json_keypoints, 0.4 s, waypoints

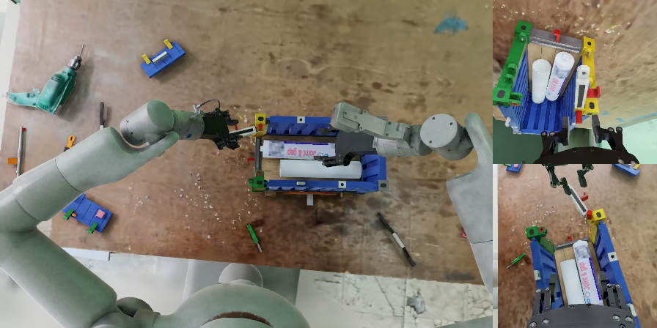R 432 -112 304, -3 68 -73, 100 -5 -8, 55. L 443 91 251, 20 -55 -81, 90 43 -7, 31. Camera 265 32 1150, 12 2 -99, 16 -99 0
{"right": {"points": [435.3, -193.7, 392.6, 394.8, -110.6, 307.4, 469.5, -114.1, 301.5]}, "left": {"points": [418.8, 157.3, 348.4, 465.6, 101.8, 249.6, 419.9, 79.9, 253.3]}}

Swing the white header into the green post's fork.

{"right": {"points": [435.3, -193.8, 392.7, 394.8, -110.7, 307.5, 469.6, -114.1, 301.7]}, "left": {"points": [433.4, 112.8, 305.6, 480.4, 64.7, 203.1, 433.9, 45.3, 203.3]}}
